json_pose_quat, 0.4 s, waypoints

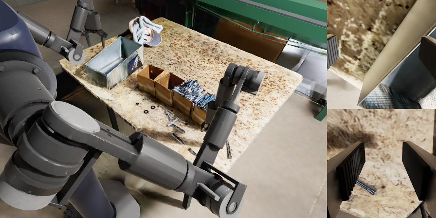R 494 -412 60, 1 0 -100, 60 -80 0, 38. L 456 425 134, -4 1 -100, 68 -73 -4, 75. Camera 9 -657 766, 46 52 -72, 75 -67 0
{"right": {"position": [0.494, -0.412, 0.060], "rotation": [0.002, 0.949, 0.316, 0.002], "gripper": 0.038}, "left": {"position": [0.456, 0.425, 0.134], "rotation": [0.012, -0.929, -0.369, 0.018], "gripper": 0.075}}

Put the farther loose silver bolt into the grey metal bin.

{"right": {"position": [0.524, -0.436, 0.060], "rotation": [0.000, 0.940, 0.341, 0.002], "gripper": 0.040}}
